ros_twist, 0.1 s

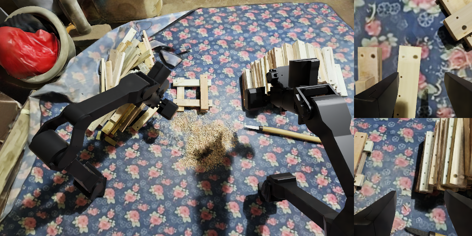R 292 -261 202, 61 11 -79, 17 -99 0, 45. L 312 103 65, 28 -11 -95, -54 -84 -7, 44. Camera -40 4 781, 38 3 -93, 3 -100 -1

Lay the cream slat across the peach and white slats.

right_twist: {linear: {x: 0.000, y: 0.000, z: 0.000}, angular: {x: 0.00, y: 0.00, z: 0.00}}
right_gripper: {position: 0.045}
left_twist: {linear: {x: -0.035, y: 0.080, z: 0.003}, angular: {x: 0.14, y: 0.07, z: -0.25}}
left_gripper: {position: 0.045}
